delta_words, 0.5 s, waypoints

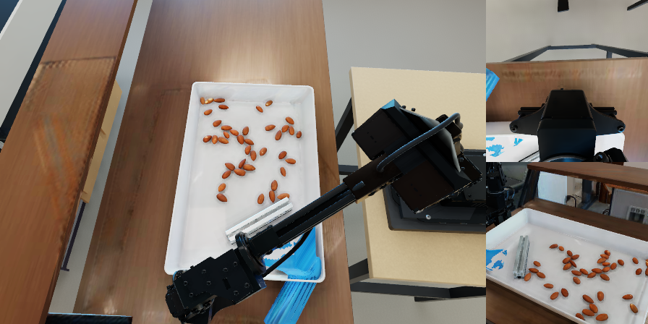R -57 524 28, -1 100 -1, -100 -1 8, 11. Camera 541, 0 90 44, 100 0 0

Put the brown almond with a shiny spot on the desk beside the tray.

R right 1 down 2 near 1 tipaway 0 close 11
